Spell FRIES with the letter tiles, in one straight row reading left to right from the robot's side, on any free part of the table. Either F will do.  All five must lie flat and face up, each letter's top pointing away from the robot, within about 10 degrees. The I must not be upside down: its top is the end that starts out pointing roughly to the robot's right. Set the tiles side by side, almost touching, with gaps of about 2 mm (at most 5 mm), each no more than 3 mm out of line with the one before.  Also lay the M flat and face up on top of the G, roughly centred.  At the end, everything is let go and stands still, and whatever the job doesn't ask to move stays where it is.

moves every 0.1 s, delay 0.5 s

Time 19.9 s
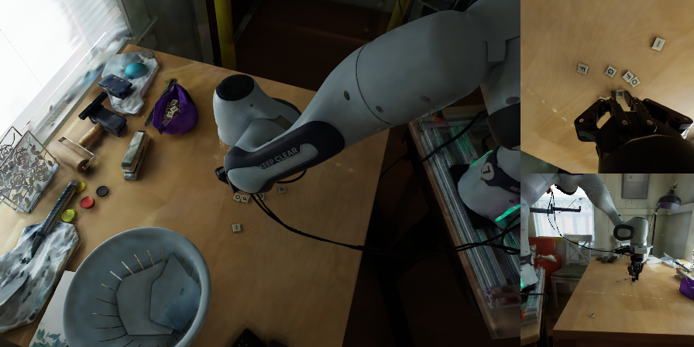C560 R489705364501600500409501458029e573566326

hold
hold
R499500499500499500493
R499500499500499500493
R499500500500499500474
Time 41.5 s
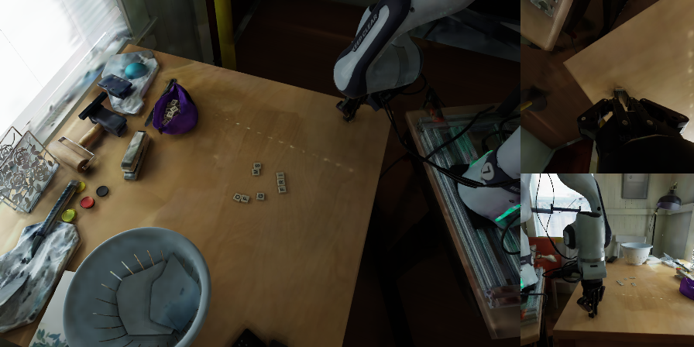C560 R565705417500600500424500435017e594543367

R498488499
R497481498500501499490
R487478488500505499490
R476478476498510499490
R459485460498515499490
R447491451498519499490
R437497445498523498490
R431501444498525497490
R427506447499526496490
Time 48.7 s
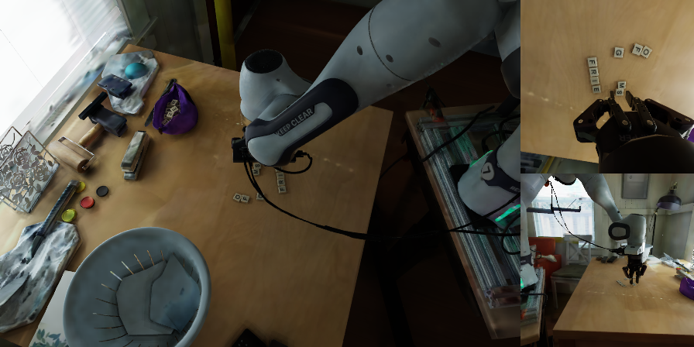C560 R499702377498600500400498499033e576558336

hold
R501499499
R501498499
R501498499
R501498499
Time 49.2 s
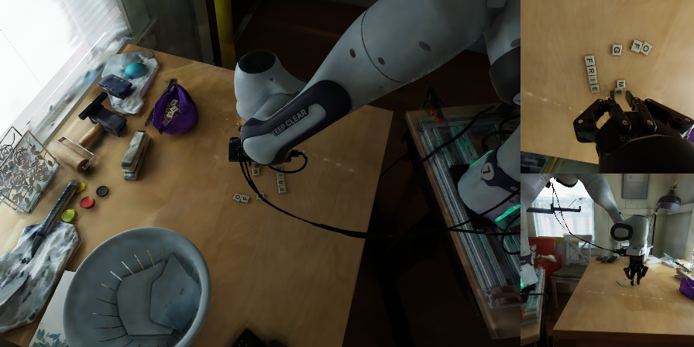C560 R498703378500600500400500501033e575559337

R501498499
R501498499
R501498499
R501498499
R501499499
R501500498
R502502498
R502504499
R502505500
R502505501
R501505502
R501504502
R501504502
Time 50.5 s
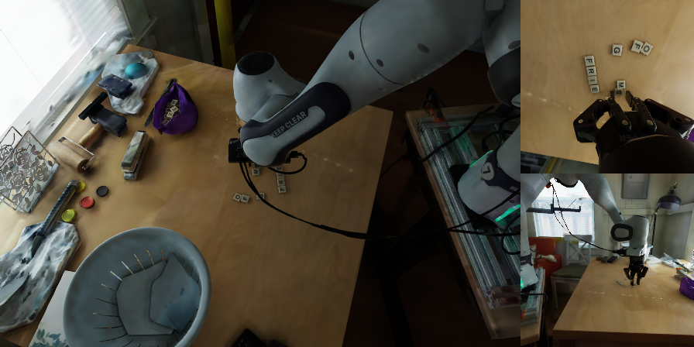C560 R498704377500600500400500501033e575560336

R501504502
R501504502
R501503502
R500503502
R499502501
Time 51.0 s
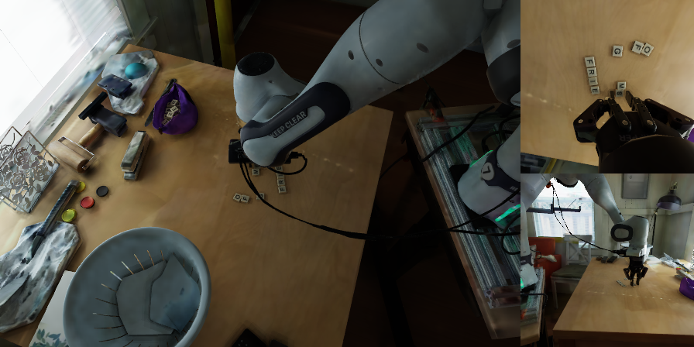C560 R498704377501600499400501501033e575560337

R498502501
R498502501
R499502501
R499501500
hold
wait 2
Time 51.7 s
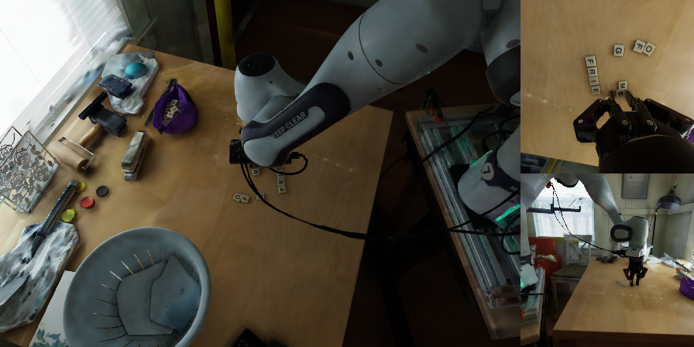C560 R498705377501600500400501501033e574560337

hold
R499499500500500500488
R500499500500500500488
R500499500500500500469
R500499500500500500478
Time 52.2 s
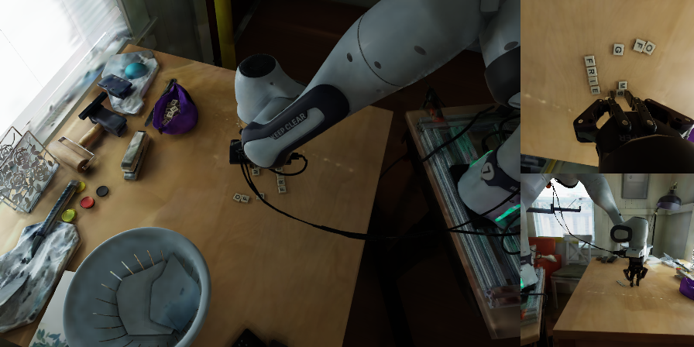C560 R498705377500600500400500502033e574560337

R500499500500500500479
R500499500500500500483
R500499500500500500483
R500499500500500500483
R500497500
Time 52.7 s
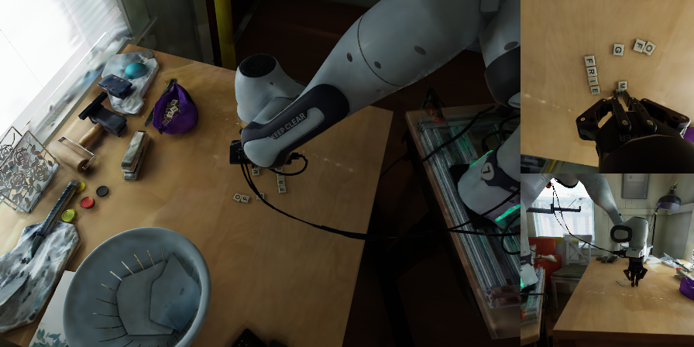C560 R498705377500600500400500501017e574560337

R500494500
R502489501
R505483502500499500490
R518485506500496500490
R533488510500493499490
R542495512500491499490
R546499512500491499490
R535502505500494499490
R524502498499496500490
R512501492
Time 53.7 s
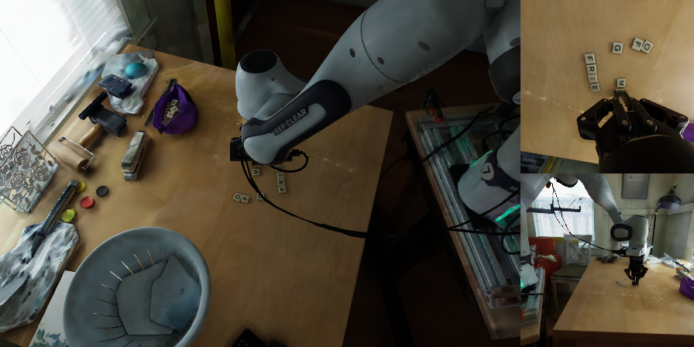C560 R499703379499600500400499500017e575559337

R506500490
R503498493
R503498495
R504498496
R504498496
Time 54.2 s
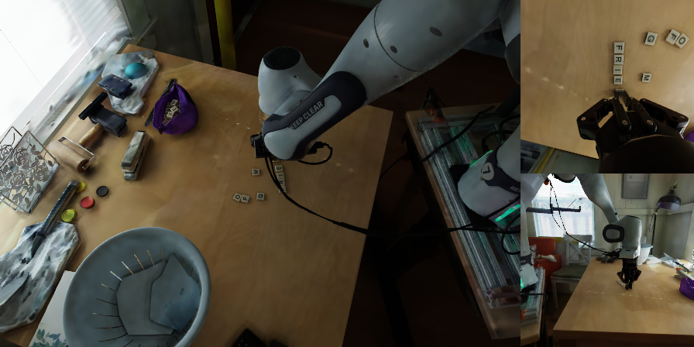C560 R511705382501600501400501491017e578555339

R504498496
R503498497
R502498498
R501498500
R500498500
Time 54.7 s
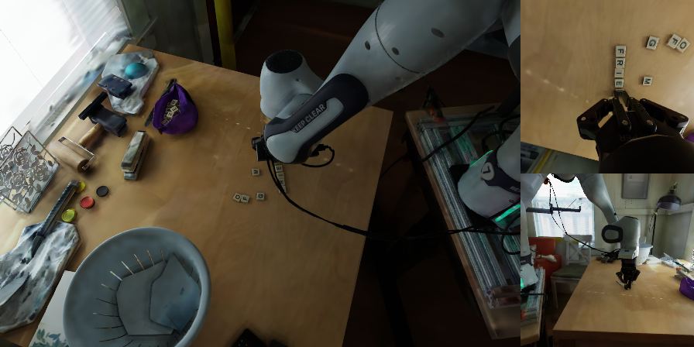C560 R511705381500600501400500491017e578555339

hold
hold
hold
hold
hold
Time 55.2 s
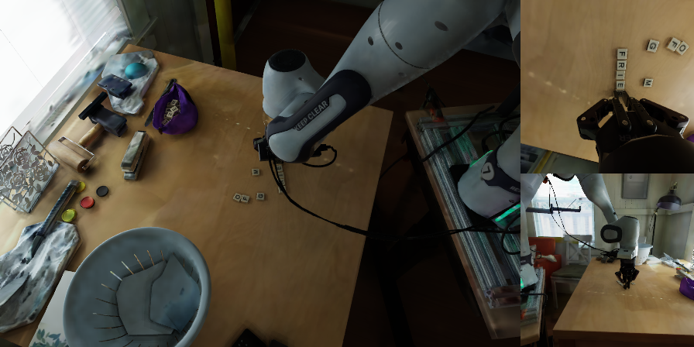C560 R512705380500600500400500491017e579554340

R500501501500500500514
R500500501500500500511
R500500501500500500511
hold
hold
hold
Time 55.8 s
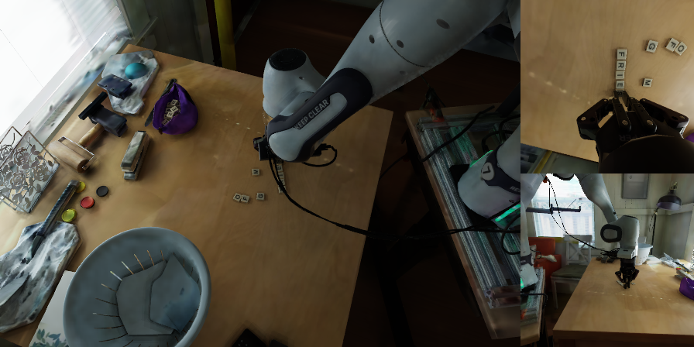C560 R512704380500600500400500491017e579554340

R500498501
R500495501
R497490499
R494485497
R481487489500502499517
R469490481501504498517
R461498475501506498514
R458506473501506497506
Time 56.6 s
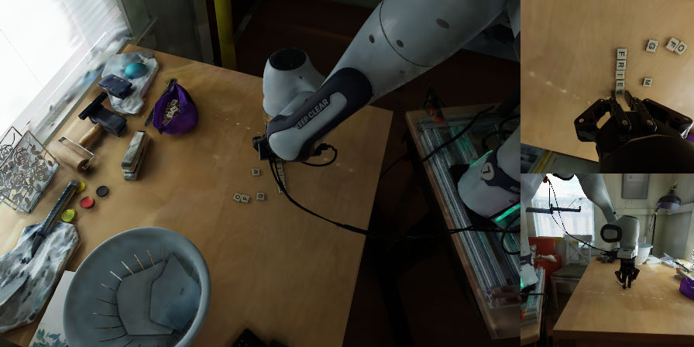C560 R512704380500600500400500491029e580554340

R469514483502505496500
R480520492502504496500
R490519499502503496500
R495516501502502496500
R496511500501502497500
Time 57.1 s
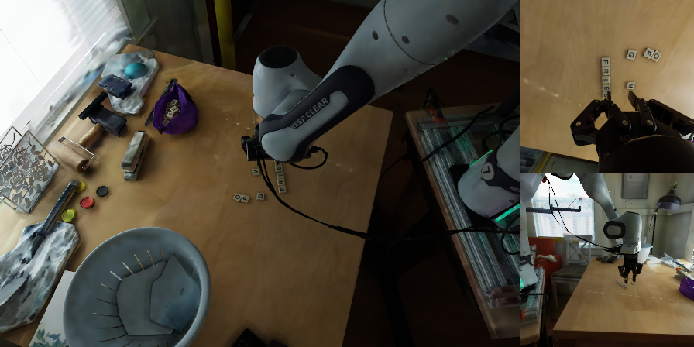C560 R502699374496600498400496494046e580554338

R496507499500502497500
R496505498500503497500
R496505498500503497500
R497505498500503497500
R497505499
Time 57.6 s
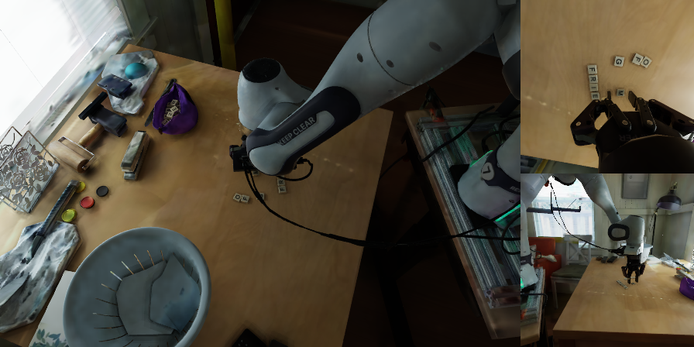C560 R498703372498600500400498494046e576558336

R498504501
R499502502
R500500502
R501499502
R502498501
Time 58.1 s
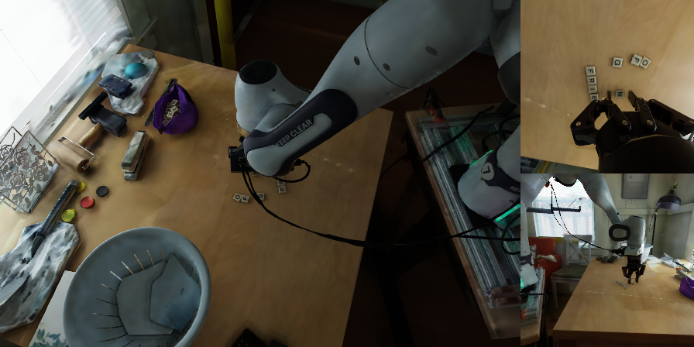C560 R497704371499600499400499496046e576559336

R502498500
R502498499
R501498499
R501498498
R501498498
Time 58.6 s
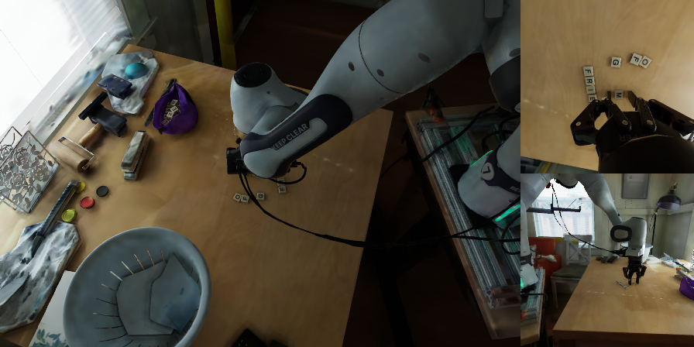C560 R497705372501600500400501497046e574561335

R502498498
R502499499
R502499500
R502499500
R502499500
R502499499
R502499499
hold
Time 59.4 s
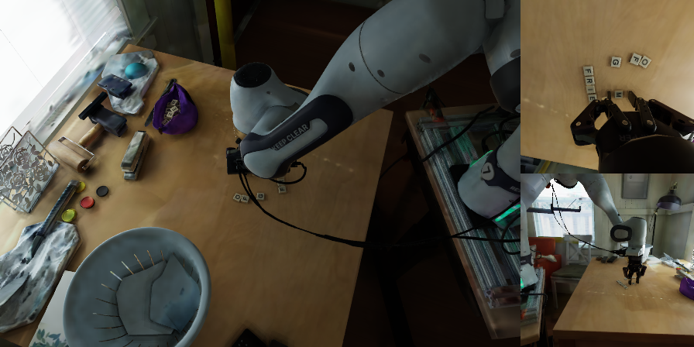C560 R497705372501600500400501497046e575561335

hold
hold
hold
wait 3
R499501500500499501475
R499500500500499501475
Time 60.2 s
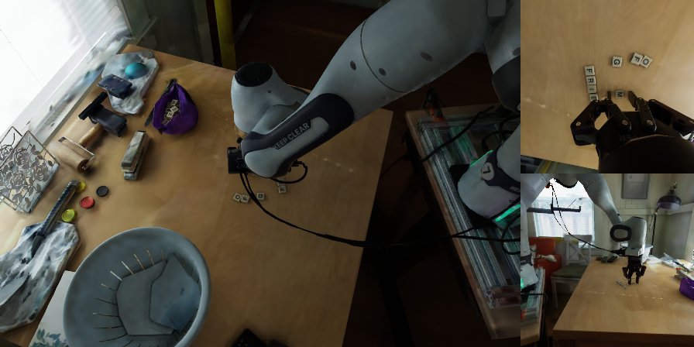C560 R497705372501600500400501497046e575560335

R499500500500499501460
R499501500500499501467
R499501500500499501476
R499501500500499501483
R499501500500499501483
R499501500500499500483
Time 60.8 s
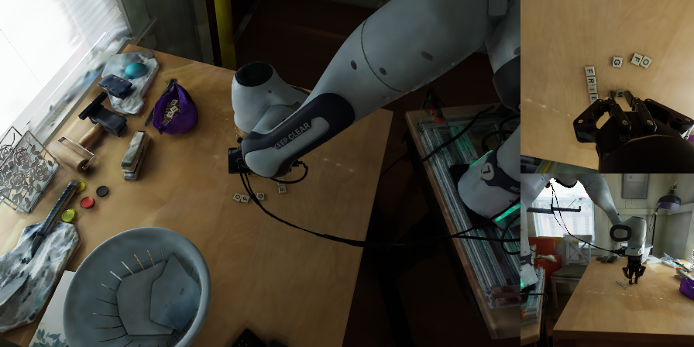C560 R497705372501600500400501497024e575560335

hold
hold
hold
R499498501
R499496501
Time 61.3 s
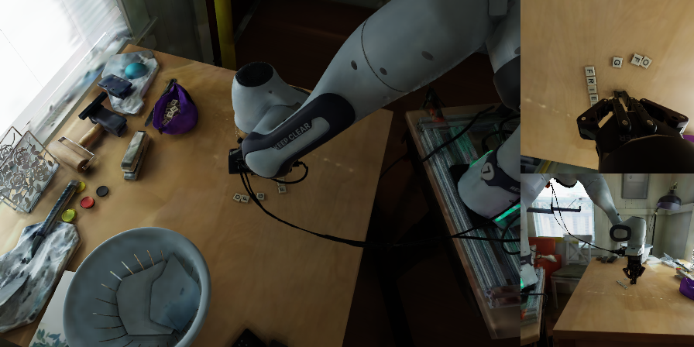C560 R497705372500600500400500497017e575560335

R499490499
R500484497500501500490
R502483487500503500490
R506484477500506499490
R510490464501509499490
R513495457501511498490
R513500460502510498490
R511503468502510499490
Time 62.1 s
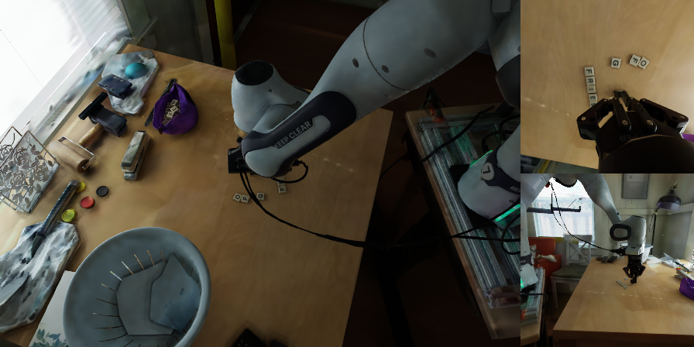C560 R496702371499600499400499496017e576559334

R507504483502508499490
R504504494502506500490
R501503502501505500490
R500503504501505500490
R499502504501504500490
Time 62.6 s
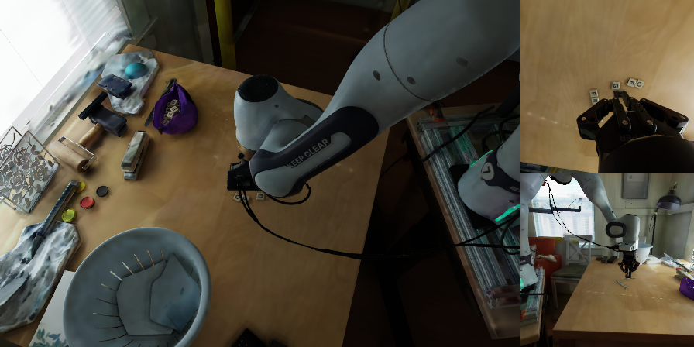C560 R499701356500600498400500503017e580556330

R498502503501504500490
R498502503501504500490
R498502503501504500490
R498502503501504500490
R498502503501503500490
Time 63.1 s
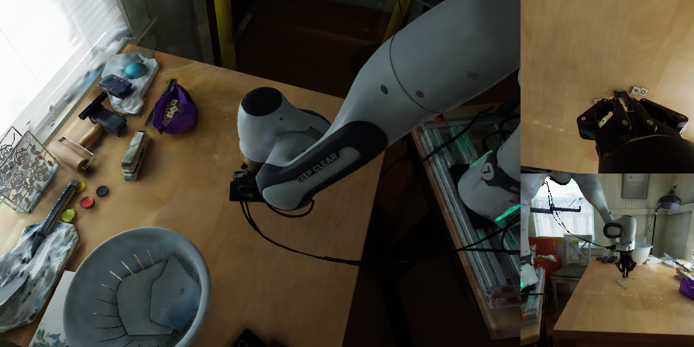C560 R501702353501600499400501506017e581556328

R498502503
R498502502
R498502501
R497501500
R497500499
R497500498
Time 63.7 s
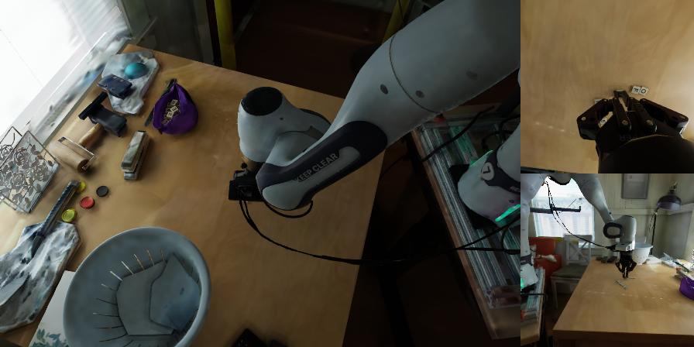C560 R501703353501600499400501509017e580556328

R498500499
hold
hold
hold
hold
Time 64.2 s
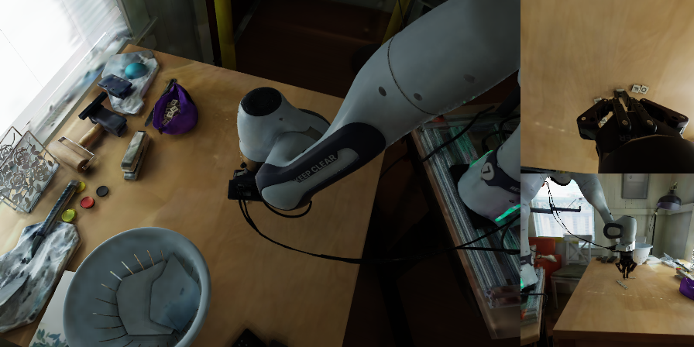C560 R500703354501600500400501509017e580557327

hold
hold
R501500499500500500514
R501499499500500500511
R501499499500500500511
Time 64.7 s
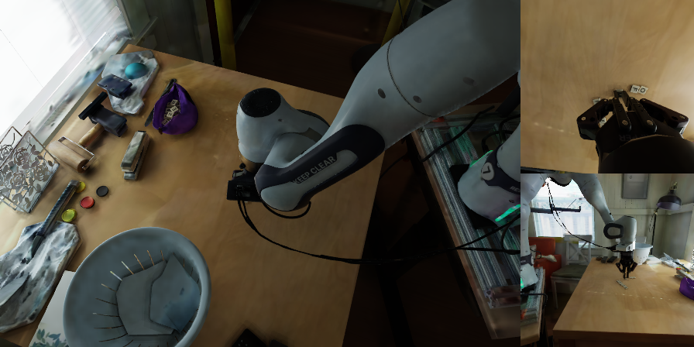C560 R500703354500600500400500509017e580557327

hold
hold
hold
hold
hold
R501496500
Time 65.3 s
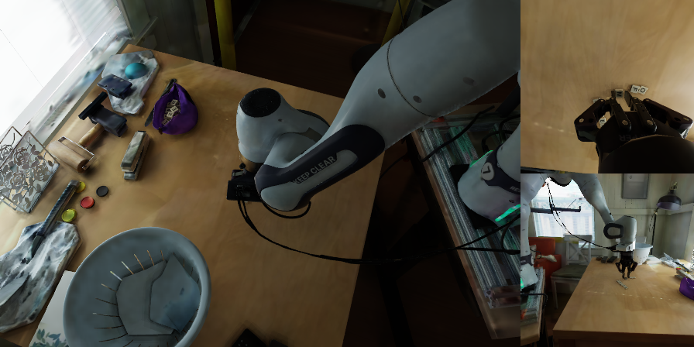C560 R500703354500600500400500509029e580557327

R501492501
R501478500500500500540
R502464499499500500540
R503448498499500499540
R507436497498499499540
R510435497498499498540
R513439496498499498531
R514455497498499498522
R514470497498499498514
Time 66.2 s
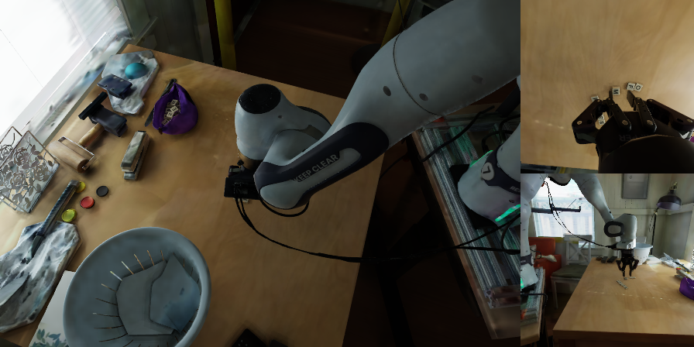C560 R498697354499600502401499510048e583554327

R514484499499499498505
R512493500
R511497500
R509498500
R508497501
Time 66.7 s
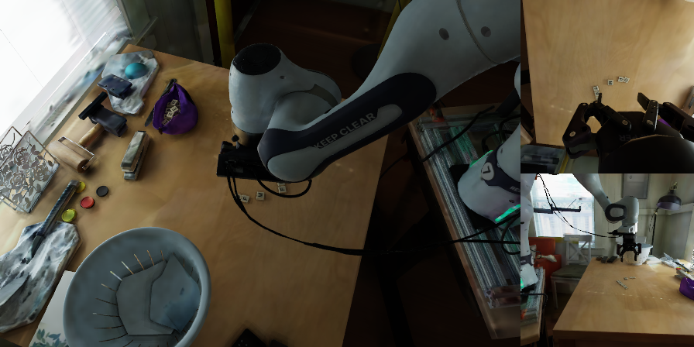C560 R497678354498600500401498510085e592545330

R507496501
R506496500
R505496500
R503497500
R502498500
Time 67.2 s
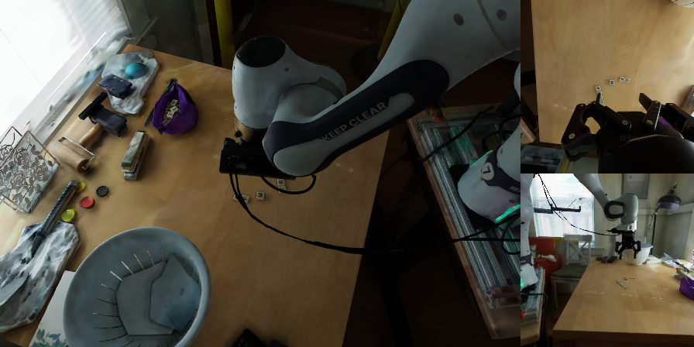C560 R498676353498600500401498510088e595543331

hold
hold
hold
hold
hold
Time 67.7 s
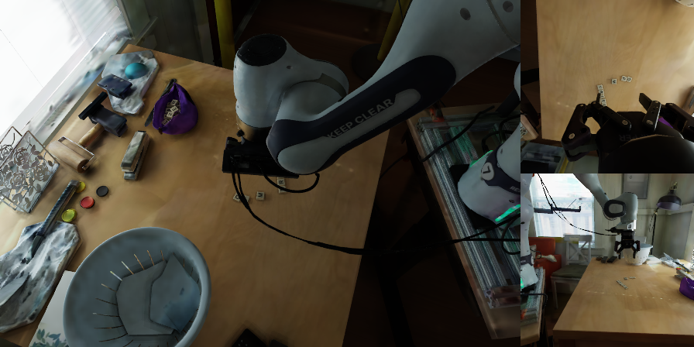C560 R500675353500600500400500509088e596542332

hold
hold
hold
hold
hold
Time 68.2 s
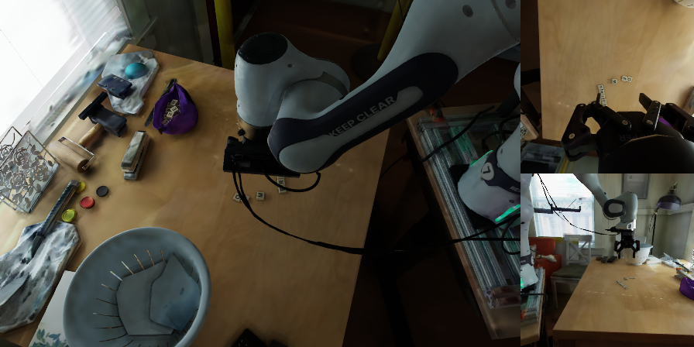C560 R500675353500600500400500509088e596542333

hold
hold
hold
hold
hold
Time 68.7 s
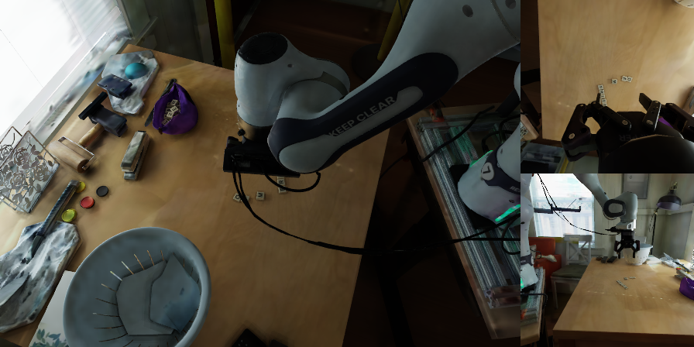C560 R500675353500600500400500509088e596542333

hold
hold
hold
hold
hold
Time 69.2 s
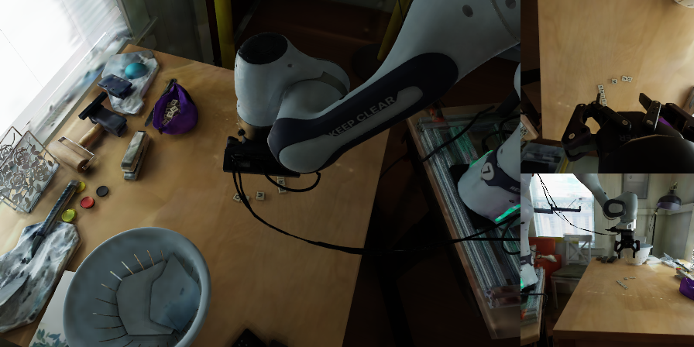C560 R500675353500600500400500509088e596542333

done
